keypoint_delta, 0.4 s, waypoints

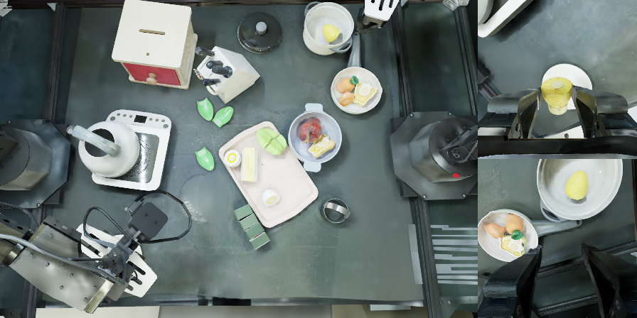R 268 567 417, -1 100 2, 31 -2 95, 41. L -231 621 -54, -22 96 16, 76 27 -59, 30. Camera 708, 1 98 20, 100 -1 0

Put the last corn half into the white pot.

R499500500503500504501500496 L559470540494497506510503494
